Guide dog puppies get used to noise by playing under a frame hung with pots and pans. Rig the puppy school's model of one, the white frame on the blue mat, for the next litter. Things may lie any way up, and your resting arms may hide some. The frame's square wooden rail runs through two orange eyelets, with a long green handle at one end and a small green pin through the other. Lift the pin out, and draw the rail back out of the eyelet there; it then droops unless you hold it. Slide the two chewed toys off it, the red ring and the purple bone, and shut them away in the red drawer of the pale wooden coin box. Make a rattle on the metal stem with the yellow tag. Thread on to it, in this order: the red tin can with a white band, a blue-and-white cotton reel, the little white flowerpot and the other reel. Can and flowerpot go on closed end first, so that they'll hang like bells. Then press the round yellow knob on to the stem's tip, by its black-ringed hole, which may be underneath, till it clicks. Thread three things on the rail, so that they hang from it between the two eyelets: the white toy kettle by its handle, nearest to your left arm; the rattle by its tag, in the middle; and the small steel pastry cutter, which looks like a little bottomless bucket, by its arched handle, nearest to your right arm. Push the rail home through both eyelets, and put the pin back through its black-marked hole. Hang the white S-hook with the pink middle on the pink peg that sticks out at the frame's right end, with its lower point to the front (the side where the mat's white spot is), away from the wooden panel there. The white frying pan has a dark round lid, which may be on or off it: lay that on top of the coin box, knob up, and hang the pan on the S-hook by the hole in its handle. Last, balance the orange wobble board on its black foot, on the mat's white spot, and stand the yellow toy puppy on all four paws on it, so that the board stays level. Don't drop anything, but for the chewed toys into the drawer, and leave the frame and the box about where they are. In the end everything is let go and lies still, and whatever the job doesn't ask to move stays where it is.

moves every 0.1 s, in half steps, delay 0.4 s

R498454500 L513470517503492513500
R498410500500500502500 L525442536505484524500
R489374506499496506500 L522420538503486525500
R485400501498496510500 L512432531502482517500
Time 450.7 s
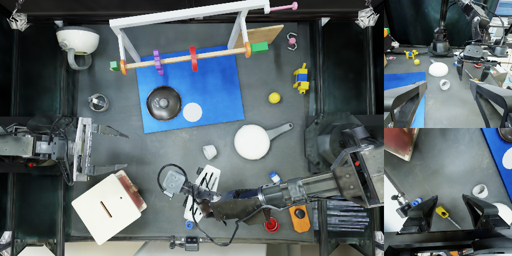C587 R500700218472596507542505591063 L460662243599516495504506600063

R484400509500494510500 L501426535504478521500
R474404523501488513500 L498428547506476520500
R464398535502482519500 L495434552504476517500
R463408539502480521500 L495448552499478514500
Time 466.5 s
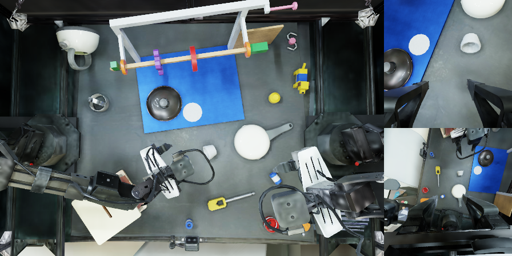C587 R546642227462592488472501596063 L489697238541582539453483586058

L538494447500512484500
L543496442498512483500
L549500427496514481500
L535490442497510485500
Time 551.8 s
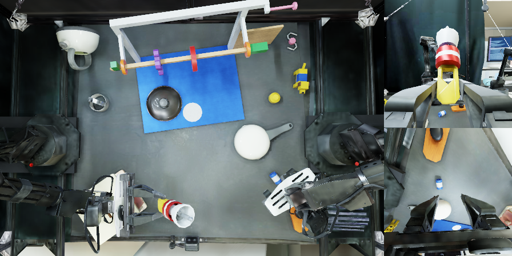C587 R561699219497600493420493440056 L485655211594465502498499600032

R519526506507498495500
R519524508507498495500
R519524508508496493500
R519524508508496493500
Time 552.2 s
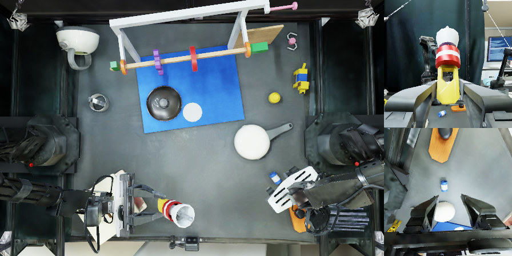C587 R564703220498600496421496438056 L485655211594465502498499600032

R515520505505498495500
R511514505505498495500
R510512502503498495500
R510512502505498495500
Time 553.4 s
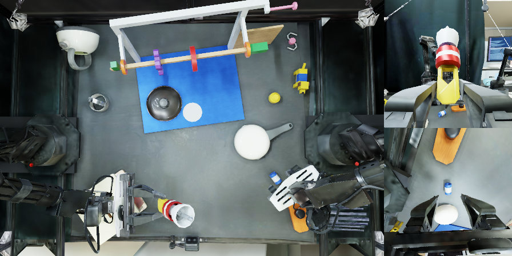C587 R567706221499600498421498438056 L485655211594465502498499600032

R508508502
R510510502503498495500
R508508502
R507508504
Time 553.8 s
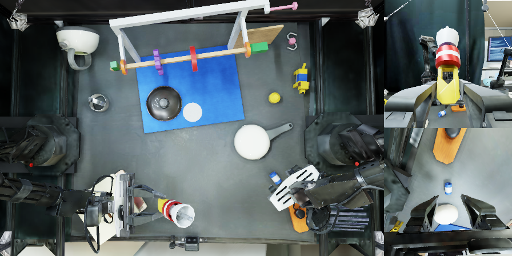C587 R567706221499600498421498439056 L485655211594465502498499600032

R507510504
R505508503
R506508501
R507508504
R505510503
R505508503
R505508503
R505508503
R505508503
R505508503
R507528504
R507548504
R509562506505498497500
R511564506505498497500
R509554506505498497500
R511542505503498495500
R511526505503498495500
R511518505503498495500
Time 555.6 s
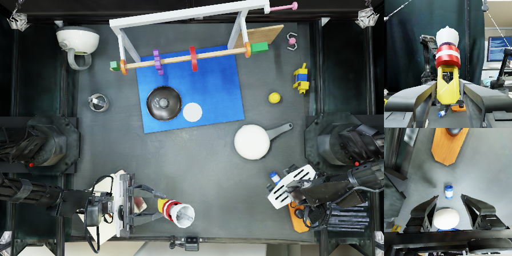C587 R567714221499600499421498439056 L485655211594465502498499600032

R511512506505498495500
R511512506505496495500
R511510505503496497460
R511510505503498497460
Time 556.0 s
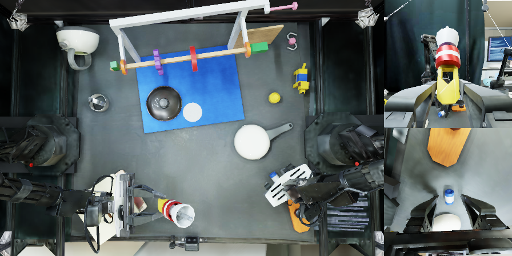C587 R567718221499600499421498439056 L485655211594465502498499600032

R511510505503498495469
R511508505503498495488
R511508505503498495490
R509508506505496497490
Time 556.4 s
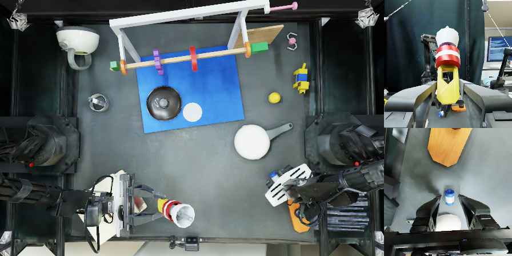C587 R567718221499600499421498439022 L485655211594465502498499600032

R509508506505496497490
R502468500502496498490
R497428495500498500490
R474400486488504497490
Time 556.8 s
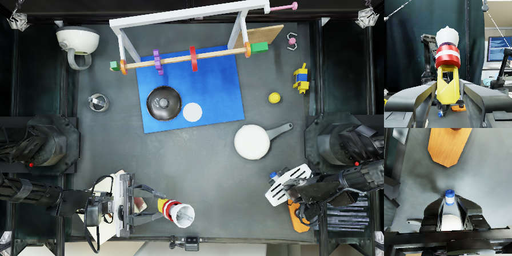C587 R567718221499600499421498439021 L485655211594465502498499600032

R458392478475508494490
R442390475465510492490
R437388470461512491490
R436392466459508493490
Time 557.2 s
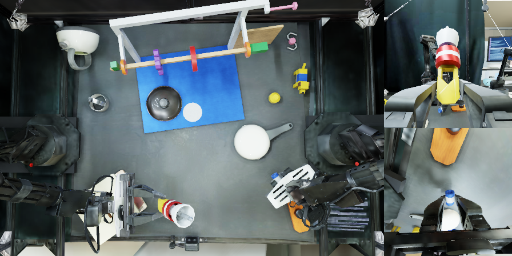C587 R566708220499600496421497438021 L485655211594465502498499600032

R436394464457506493490
R438396466455504492490
R438396466454504494490
R439398468452502494490
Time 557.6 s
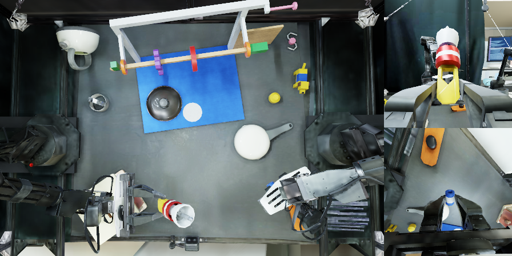C587 R555688215501596474418486445021 L485655211594465502498499600032

R440400473452500496490
R440402475452498496490
R442404477454498496490
R443406481454496496490
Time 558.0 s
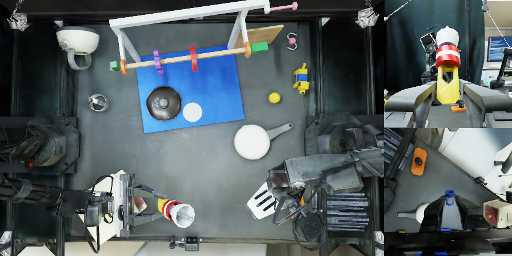C587 R544669209502585448416473453021 L485655211594465502498499600032

R444406486451496498490
R442408492451498498490
R442408495451498498490
R442408502451498498490
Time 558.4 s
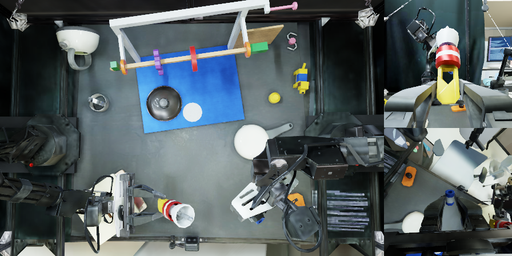C587 R534652205504567426416462461021 L485655211594465502498499600032

R441408506451498498490
R442408512451500498490
R443408516453500498490
R442416520454500496490
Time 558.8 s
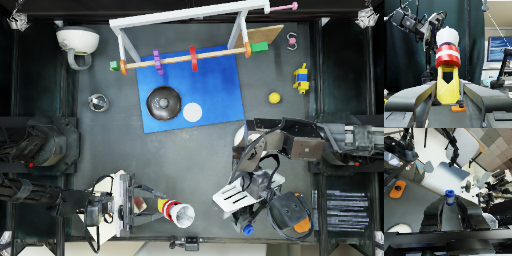C587 R524636203505543410416453473021 L485655211594465502498499600032

R442422522454500496490
R455460517470500496490
R472490508486500499490
R483506502
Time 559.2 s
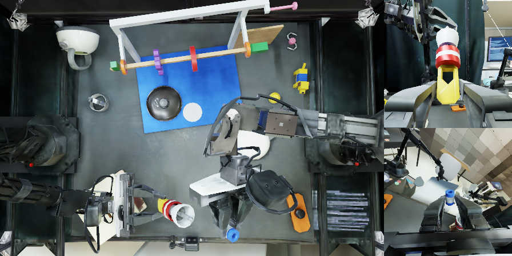C587 R514620206504517401415448488021 L485655211594465502498499600032

R487510501
R487510501
R488510499
R488508499
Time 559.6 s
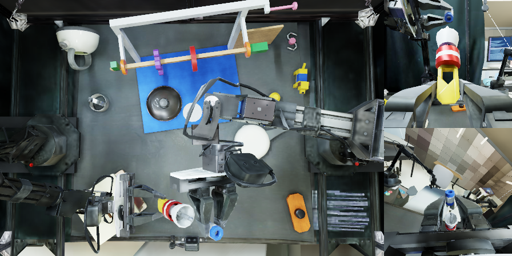C587 R508617208504504400414449494021 L485655211594465502498499600032

R492506498
R496502499
hold
hold
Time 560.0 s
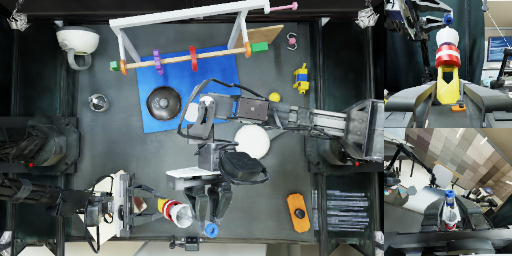C587 R506619208504504400414449495021 L485655211594465502498499600032

R494502501
R491506502
R491508502
R491510502
R491508502
